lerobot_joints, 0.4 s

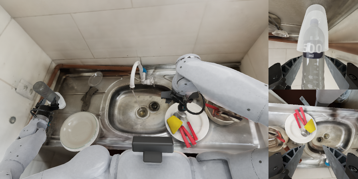R joints -96 63 124 -122 40 -41 58, 273 -101 245, 5 6 -100, -2 100 6, 49. L joints 36 27 5 -99 80 23 15, 366 598 130, 96 10 -28, -12 99 -3, 60. Camera 1 -2 882, 47 12 -88, 4 -99 -11
{"right_j1.pos": -96.4, "right_j2.pos": 63.1, "right_j3.pos": 123.8, "right_j4.pos": -121.6, "right_j5.pos": 39.9, "right_j6.pos": -41.3, "right_j7.pos": 57.9, "right_grip.pos": 60, "left_j1.pos": 35.7, "left_j2.pos": 26.6, "left_j3.pos": 5.2, "left_j4.pos": -98.7, "left_j5.pos": 80.5, "left_j6.pos": 22.7, "left_j7.pos": 15.0, "left_grip.pos": 73}

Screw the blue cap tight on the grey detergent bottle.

{"right_j1.pos": -96.4, "right_j2.pos": 63.1, "right_j3.pos": 123.8, "right_j4.pos": -121.6, "right_j5.pos": 39.9, "right_j6.pos": -41.3, "right_j7.pos": 57.9, "right_grip.pos": 61, "left_j1.pos": 35.7, "left_j2.pos": 25.9, "left_j3.pos": 6.0, "left_j4.pos": -98.2, "left_j5.pos": 80.6, "left_j6.pos": 23.6, "left_j7.pos": 14.9, "left_grip.pos": 24}
